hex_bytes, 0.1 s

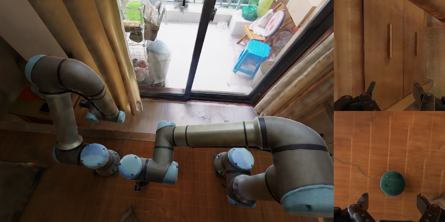R -107 845 83, 0 100 0, -2 0 -100, 81. L -596 1050 572, -70 71 12, 70 71 -12, 64. Camera 1349, 2 88 47, 100 -2 0

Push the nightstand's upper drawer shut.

done
